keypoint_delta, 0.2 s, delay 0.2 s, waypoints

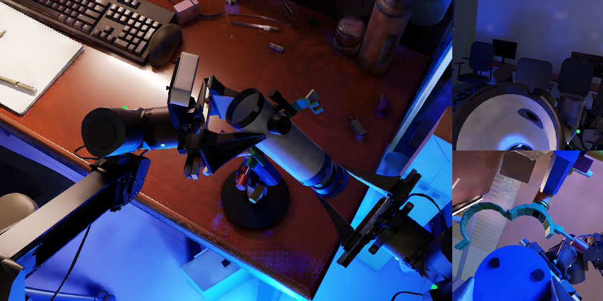R 142 656 298, -73 -2 69, -64 38 -67, 56. L 24 535 337, 97 -24 -7, -11 -16 -98, 56. Camera 879, -3 88 48, 100 3 0

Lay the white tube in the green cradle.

R495496500475516474526486528 L500500500504506540496494460
